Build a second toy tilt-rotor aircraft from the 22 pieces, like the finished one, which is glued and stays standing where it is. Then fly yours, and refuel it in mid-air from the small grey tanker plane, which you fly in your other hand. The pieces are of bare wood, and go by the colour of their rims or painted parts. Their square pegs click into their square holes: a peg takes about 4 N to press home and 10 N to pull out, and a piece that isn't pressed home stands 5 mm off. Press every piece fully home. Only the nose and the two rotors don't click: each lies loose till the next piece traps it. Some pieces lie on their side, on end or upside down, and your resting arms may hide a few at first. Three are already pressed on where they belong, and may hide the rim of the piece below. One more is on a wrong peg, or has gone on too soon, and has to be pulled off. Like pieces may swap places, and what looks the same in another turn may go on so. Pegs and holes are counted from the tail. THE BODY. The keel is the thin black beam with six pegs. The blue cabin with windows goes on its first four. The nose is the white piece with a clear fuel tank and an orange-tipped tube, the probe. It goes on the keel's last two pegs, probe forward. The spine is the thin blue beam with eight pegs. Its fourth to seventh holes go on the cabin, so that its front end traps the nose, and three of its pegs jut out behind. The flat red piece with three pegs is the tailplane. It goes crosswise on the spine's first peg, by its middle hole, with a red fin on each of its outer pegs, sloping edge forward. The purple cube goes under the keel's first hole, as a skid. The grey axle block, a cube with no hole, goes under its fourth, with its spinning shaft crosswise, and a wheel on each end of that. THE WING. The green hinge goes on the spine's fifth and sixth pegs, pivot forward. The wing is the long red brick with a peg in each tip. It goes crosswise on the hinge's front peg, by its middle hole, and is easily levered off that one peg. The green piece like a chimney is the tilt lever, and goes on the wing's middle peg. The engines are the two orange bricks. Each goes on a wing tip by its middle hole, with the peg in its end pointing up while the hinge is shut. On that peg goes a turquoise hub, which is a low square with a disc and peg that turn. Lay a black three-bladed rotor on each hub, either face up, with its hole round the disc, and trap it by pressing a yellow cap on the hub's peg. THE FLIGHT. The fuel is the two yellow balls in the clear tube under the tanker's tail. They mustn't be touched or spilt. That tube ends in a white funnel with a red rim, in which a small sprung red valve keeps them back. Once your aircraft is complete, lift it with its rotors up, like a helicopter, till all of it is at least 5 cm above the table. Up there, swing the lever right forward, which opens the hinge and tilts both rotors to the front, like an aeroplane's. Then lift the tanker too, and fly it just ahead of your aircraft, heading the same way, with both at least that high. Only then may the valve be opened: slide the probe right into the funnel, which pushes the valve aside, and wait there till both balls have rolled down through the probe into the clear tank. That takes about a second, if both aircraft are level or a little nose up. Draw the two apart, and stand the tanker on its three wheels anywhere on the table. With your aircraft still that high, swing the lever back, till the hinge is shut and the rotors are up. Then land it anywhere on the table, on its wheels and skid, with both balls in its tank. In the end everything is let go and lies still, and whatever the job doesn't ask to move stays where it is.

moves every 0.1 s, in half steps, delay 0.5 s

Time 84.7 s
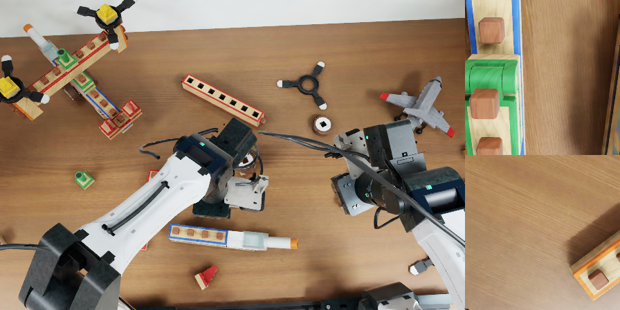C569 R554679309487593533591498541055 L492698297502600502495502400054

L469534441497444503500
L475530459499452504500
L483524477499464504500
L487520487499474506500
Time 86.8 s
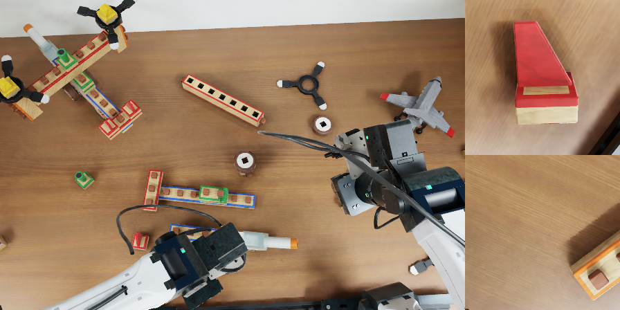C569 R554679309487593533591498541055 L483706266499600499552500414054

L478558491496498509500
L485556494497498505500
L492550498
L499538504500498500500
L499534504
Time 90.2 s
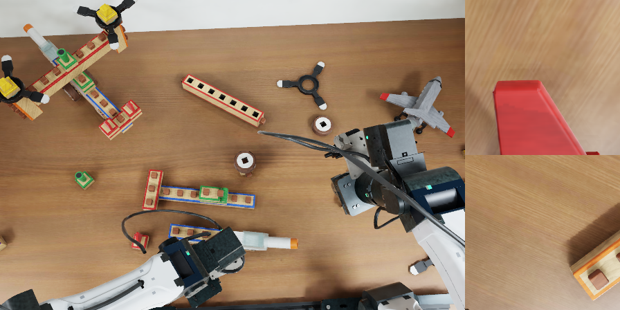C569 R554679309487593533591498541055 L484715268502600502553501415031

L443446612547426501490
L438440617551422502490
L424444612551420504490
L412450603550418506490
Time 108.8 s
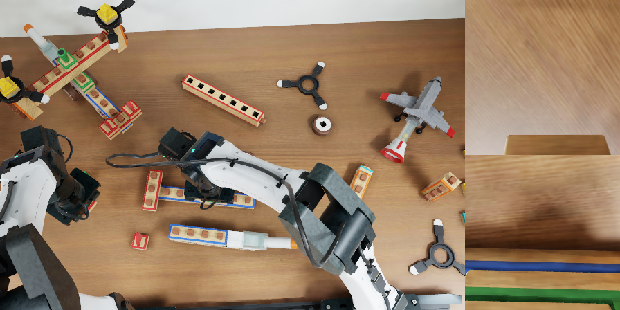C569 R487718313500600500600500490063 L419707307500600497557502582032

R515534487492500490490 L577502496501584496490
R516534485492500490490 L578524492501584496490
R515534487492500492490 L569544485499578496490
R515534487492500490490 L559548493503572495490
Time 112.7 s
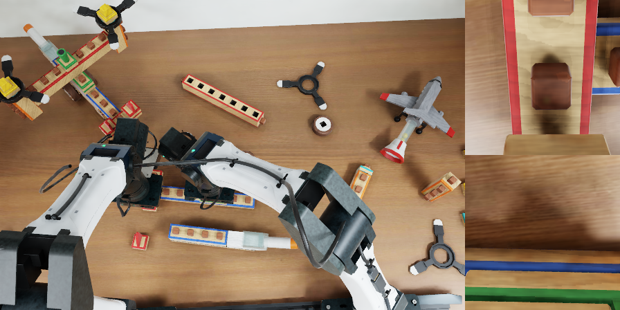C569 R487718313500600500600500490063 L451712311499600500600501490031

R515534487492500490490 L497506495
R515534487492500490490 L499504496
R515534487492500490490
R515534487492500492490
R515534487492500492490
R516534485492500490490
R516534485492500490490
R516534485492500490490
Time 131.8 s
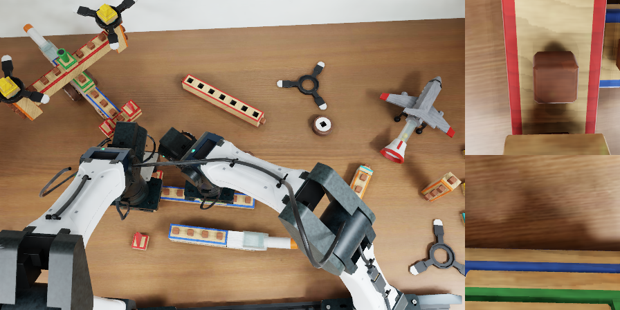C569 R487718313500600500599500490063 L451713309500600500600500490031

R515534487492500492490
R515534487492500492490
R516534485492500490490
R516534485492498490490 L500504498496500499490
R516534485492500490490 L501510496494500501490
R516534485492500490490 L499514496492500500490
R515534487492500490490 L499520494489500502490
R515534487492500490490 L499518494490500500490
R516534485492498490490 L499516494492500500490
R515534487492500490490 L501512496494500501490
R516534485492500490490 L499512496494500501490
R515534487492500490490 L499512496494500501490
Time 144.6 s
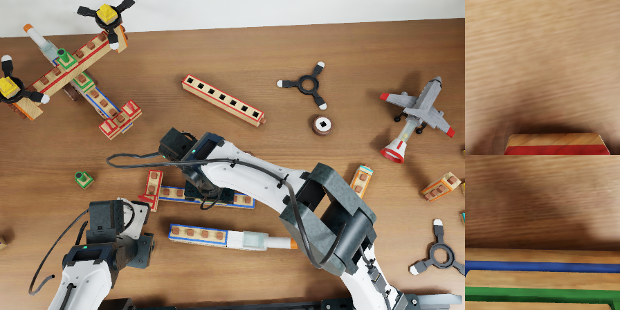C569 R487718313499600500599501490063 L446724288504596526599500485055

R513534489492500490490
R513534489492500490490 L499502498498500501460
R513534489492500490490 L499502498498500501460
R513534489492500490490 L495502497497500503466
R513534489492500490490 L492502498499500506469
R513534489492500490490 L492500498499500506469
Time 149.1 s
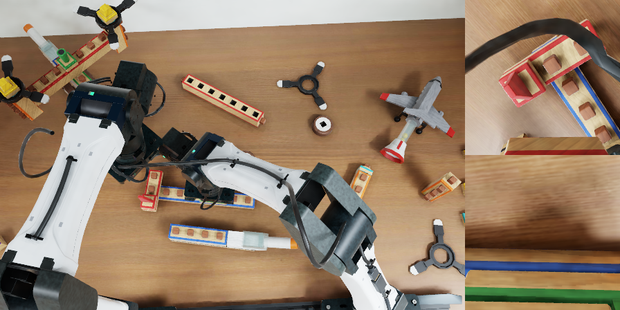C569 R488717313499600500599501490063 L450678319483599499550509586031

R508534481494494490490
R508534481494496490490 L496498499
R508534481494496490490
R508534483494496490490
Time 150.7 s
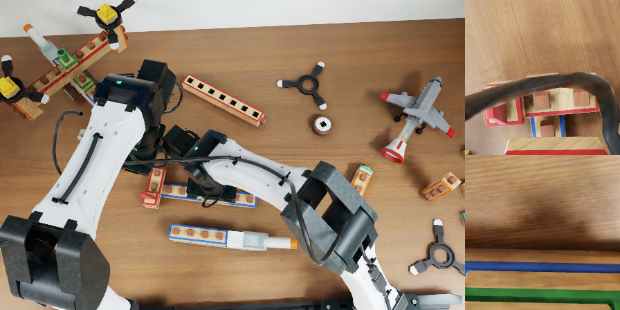C569 R489718314500600500599500488063 L450683322476597498521507597031

R492484500501498502505 L446506493504508499490
R478460513506498508500 L462502497504510499490
R471426520509498512500 L477494503504512499490
R463394524511498515500 L486492507504510499490
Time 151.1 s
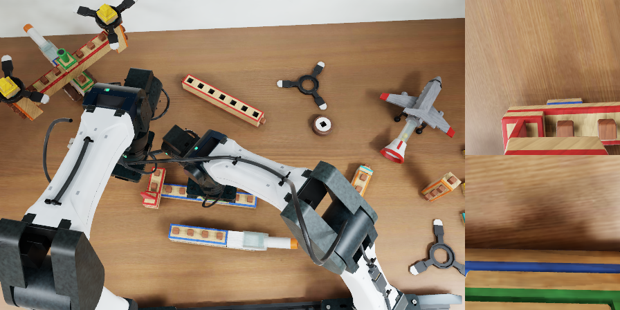C569 R489718314500600500599500488064 L440688318475597494516510598031

R468390521511498515500 L490490506504508499490
R473396518511500515500 L493490503
R483418510508500510500 L492490500
R486436507508498510500 L492490500
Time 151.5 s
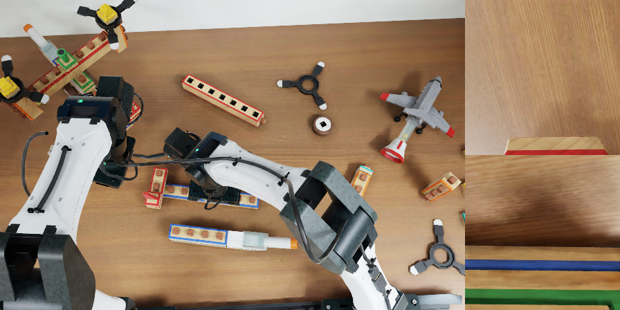C569 R490718312502600498599498488070 L434690318475597496518509598031

R483448510507498512500 L492490500
R479450511509498512500 L492490500
R478450513509498512500 L496492501
R478450515511500515500 L498496501
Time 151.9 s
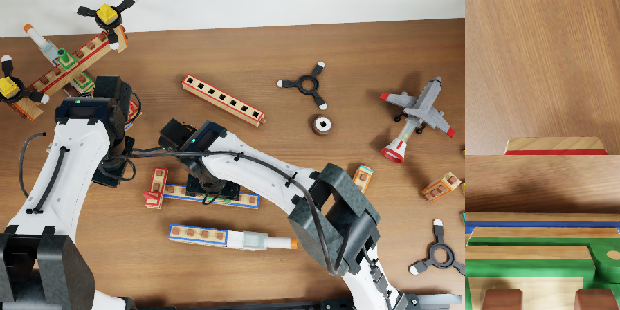C569 R491710313504600497599496488070 L434690318475597497522509597031

R476450515511500515500
R476450515511500515500
R478454513509498512500
R486470509506498508500
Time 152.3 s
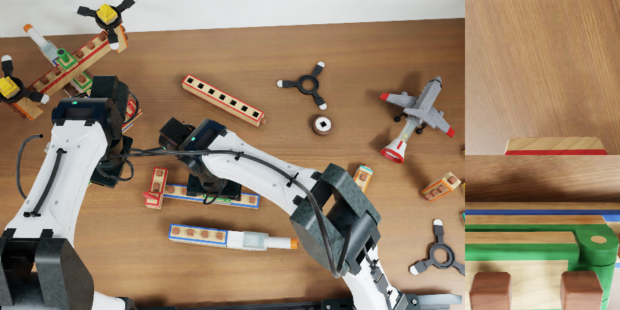C569 R491709312505600495599494488070 L433689318476597498522507597031

R493490503
hold
R499504496
R499504496
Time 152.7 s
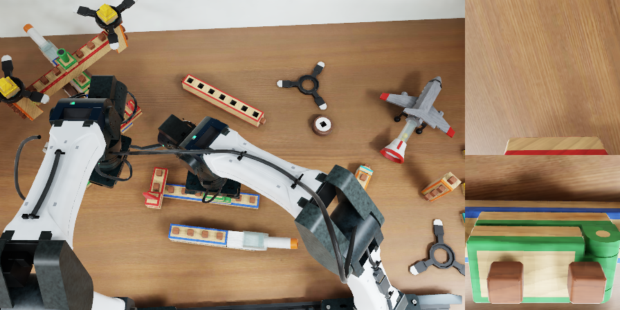C569 R490705313502600498599498488070 L433689318476597499523507597031

R500504498
hold
hold
hold
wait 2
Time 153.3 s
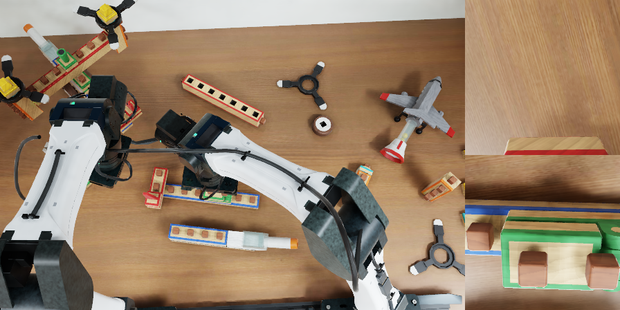C569 R488702314499600500599501488070 L433689318476597499523507597031

hold
hold
hold
L500502500
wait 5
R497488505501500502500
R492474508503500505500
R510466511500496508500
R533462510498492510500
R556454507497472520484
R571444504497454530484
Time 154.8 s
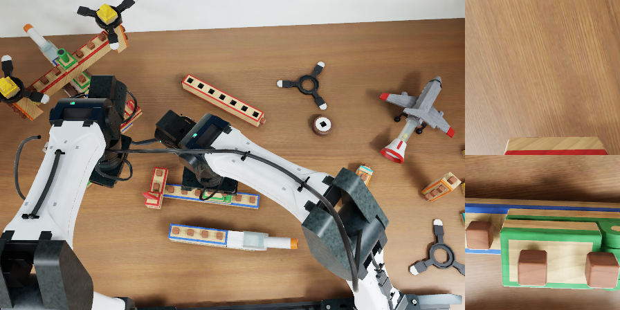C569 R489702314499600500599501489070 L433689319476597499523507597031

R568442500503432540492
R557446493507414547500
R550452481517402551500
R545454476526396553500
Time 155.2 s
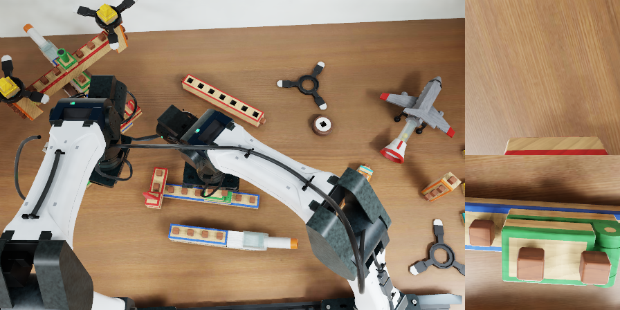C569 R492698315497600500600503493061 L433689319476597499523507597031

R543454467537394552500
R539454464547394552500
R530456462556396550500
R523460462561400547500
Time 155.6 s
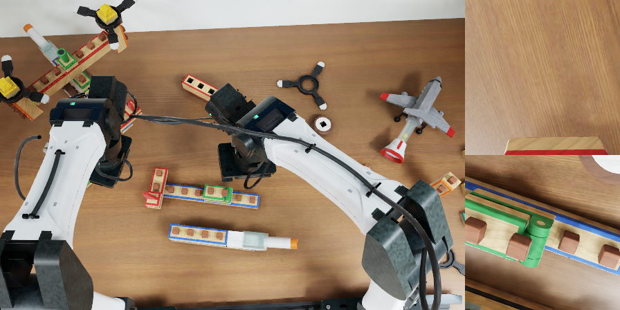C569 R504690318477597501594522526054 L433689318476597499523507597031

R511466462560412541500
R507470463557422536500
R498476467546438529500
R494480472538450523500
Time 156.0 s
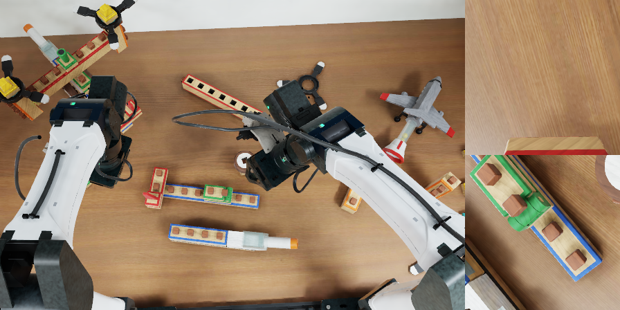C569 R512684316456590505569530566054 L433689318476597499523507597031

R489484479526462519500
R490488481517470516500
R491492486509480512500
R493496486504488511500
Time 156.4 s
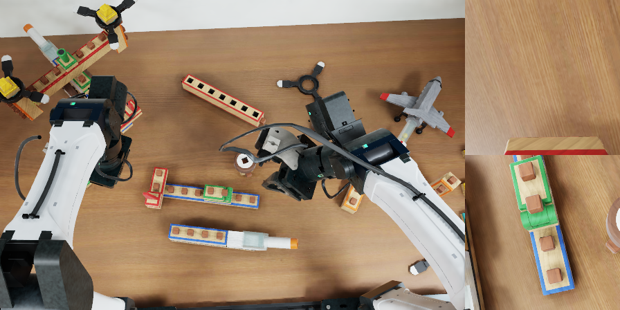C569 R516678313438578510528511595054 L433689318476597499523507597031

R495498486500494510500
R495498486498496510500
R497498487496496509500
R498498489498498508500
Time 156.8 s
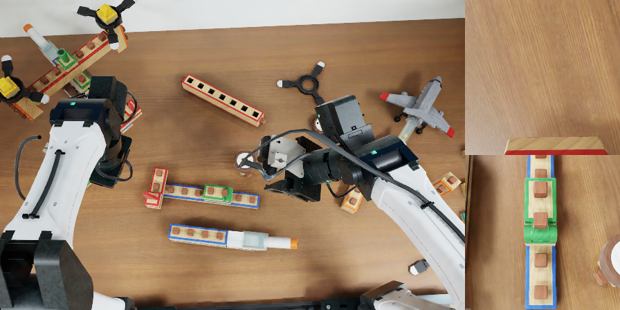C569 R516676312433574509514500599054 L433689318476597499523507597031

R499498494
R499498496
hold
hold
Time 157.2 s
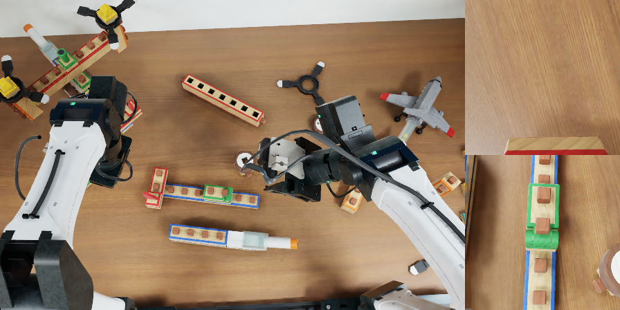C569 R515676311431572508510499599054 L433689318476597499523507597031

hold
hold
R497520493495500497500
R495540486493498496500
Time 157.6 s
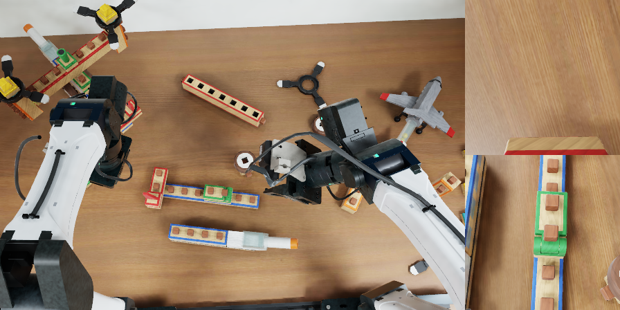C569 R515676310429570507509500600054 L433689318476597499523507597031

R487586476487496493500
R480622473482498490500
R470656472478500487500
R469670476478502487500
R471652491486506489500
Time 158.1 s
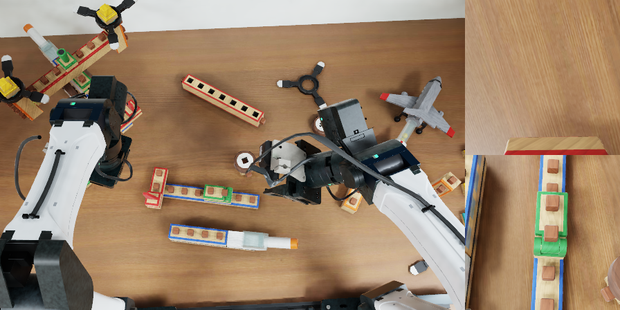C569 R515677310429570507509500600054 L433689318476597499523507597031

R473630502492510490500
R473596510497510493500
R477580509496510493500
R482566506496508493500
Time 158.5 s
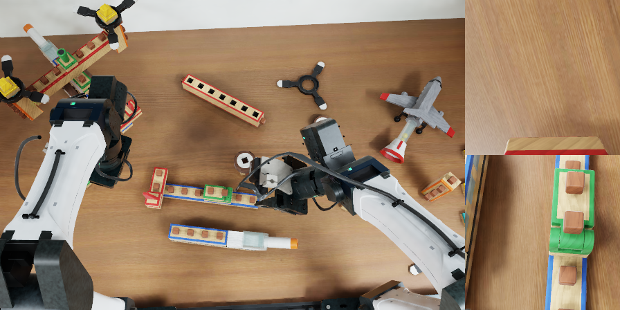C569 R509699308429571502506503600054 L433689318476597499523507597031

R485558505496506493500
R488550499496506491500
R490546498498504491500
R493532503499504494500
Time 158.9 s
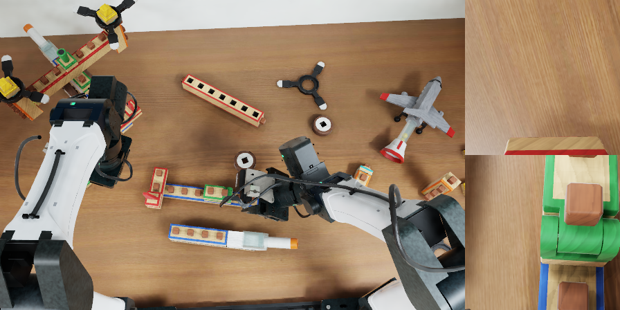C569 R504715311429570505509501600054 L433689318476597499523507597031

R497522505501504496500
R498516501499504496500
R500518498497504493500
R501520496496504493500
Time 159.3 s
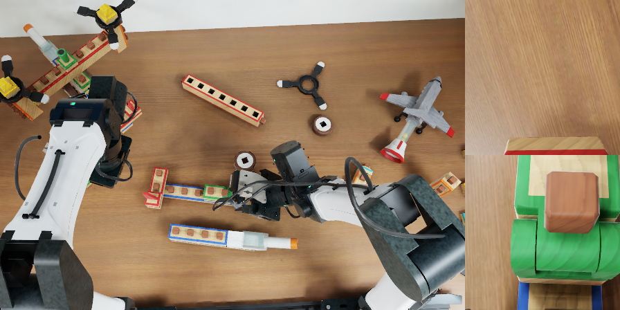C569 R501720312428569507510500599054 L433689318476597499523507597031

R501520496497504493500
R501520496497502493500
R501520494496502491500
R501516496497502493500
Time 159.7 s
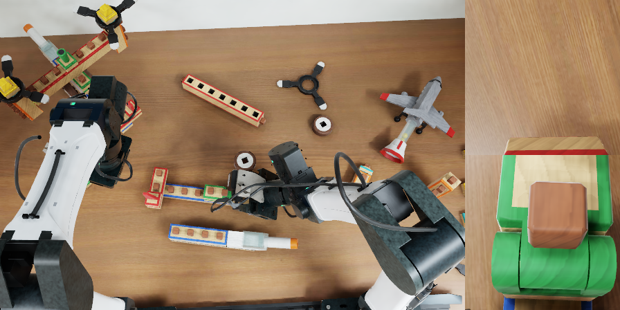C569 R500721313428568509511499599054 L433689318476597499523507597031

R500508500
hold
hold
hold
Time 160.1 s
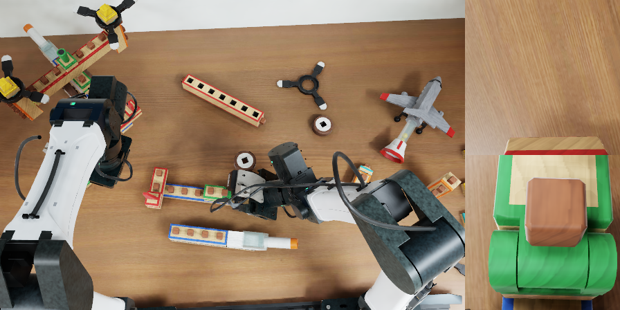C569 R500722313429570509512500599054 L433689318476597499523507597031

R500500502500500500460
R500500502500500500460
R501500502500500498468
R501500502500500498470
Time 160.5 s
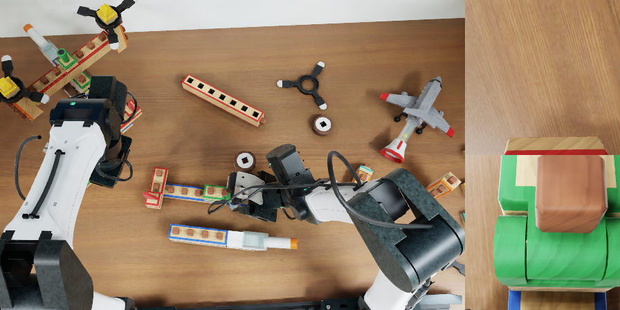C569 R500723313430571509513500599054 L433689318476597499523507597031

R501500504502500499470
R501500504502500499470
hold
hold
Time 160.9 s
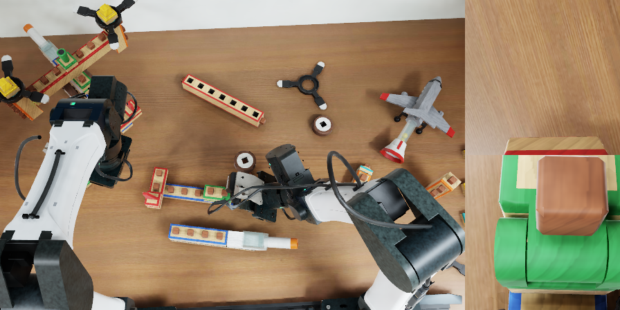C569 R500723312430571508512501599031 L433689318476597499523507597031

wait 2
R503506497498500500490 L513508505498502500490
R506512491497500497490 L529516509498504501490
R516526483492502492490 L559534520
R524538475487502487490 L585554530
R531542474486504482490 L592570528499490504490
R535546471484506480490 L589570525501482504490
R535546471486506480490 L559572510501474504490
R535546471488504481490 L531580497499472506490
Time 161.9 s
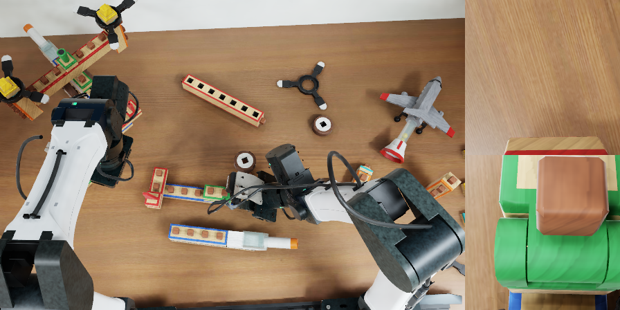C569 R500723312430571508512501599031 L435690319476597500524506597031

R535544471488504483490 L512572495499476506490
R535546471488504483490 L505562495499484504490
R535544471490504483490 L507542506503490503490
R535546471490504483490 L506528508503494503490
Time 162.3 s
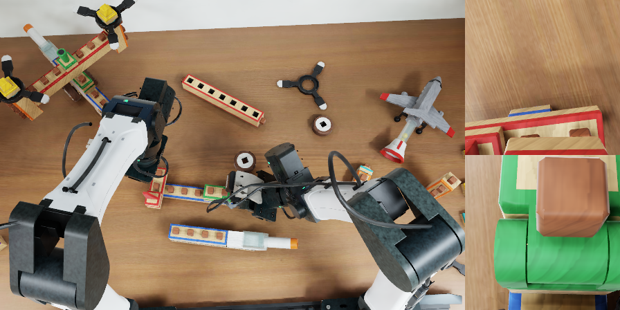C569 R500723312430571507512502599031 L449699324476597501524505597031

R534544471490504483490 L505520503
R534544471490504483490 L503520497497498505490
R535544473490504483490 L503520495495500505490
R535544473490504483490 L503520495495500505490
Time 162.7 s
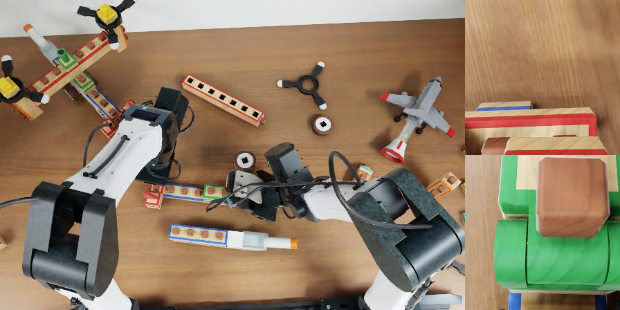C569 R500723312431572507512502599031 L452708326476597503513500599031

R533544473490504483490 L503518495495500505490
R534544471490504483490 L503518495495500505490
R535544473490504483490 L503516495495500505490
R533544473490504483490 L501508496
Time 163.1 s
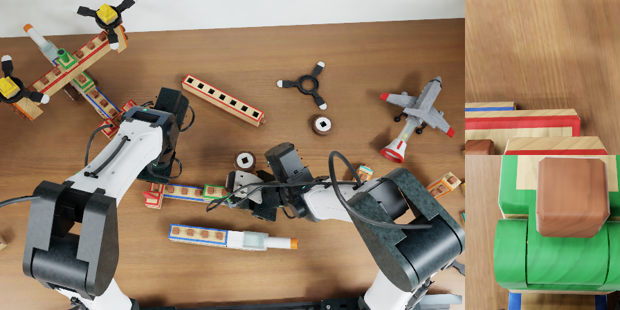C569 R500723312431572507512502599031 L452708327476597505512498599031

R533544473490504483490
R535544473490504483490
R533544473490504483490
R533544473490504483490
R535544473490504483490
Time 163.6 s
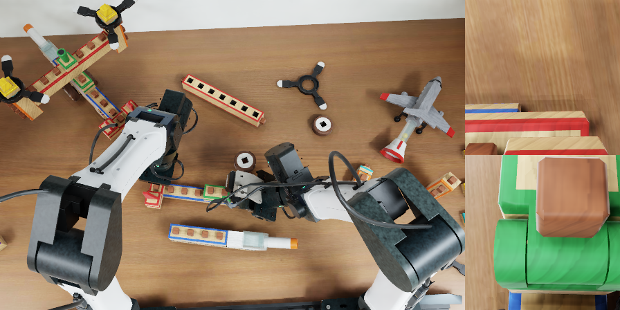C569 R500723312431572507512502599031 L453710326475597503512500599031

R500500500500500500490
L500500500
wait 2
R509512490497500497490 L501486506502500499490
R515520481495502495490 L504470511506500499490
R516520485497502495490 L503456513507500497490
R515520487497502493490 L504442517509500498490
R516520485497502493490 L502450511507500497490
R515520487497502493490 L501458504504500499490
R516520485497502493490 L497484495502500499490
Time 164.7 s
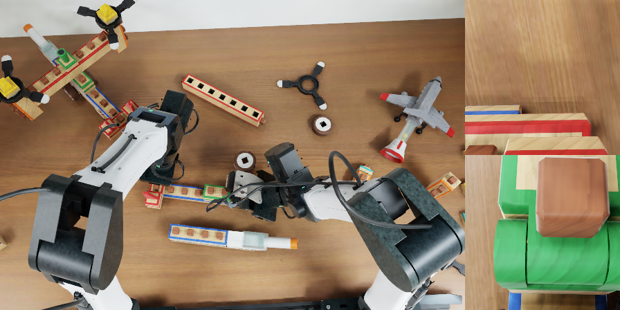C569 R500723312431572507512502599031 L452710326474596502512501599031

R516520485497502493490 L497506495500500498490
R515520487497502493490 L498516500502500499490
R516520485497502493490 L500522500502500499490
R515520487497502493490 L501516506505500497490
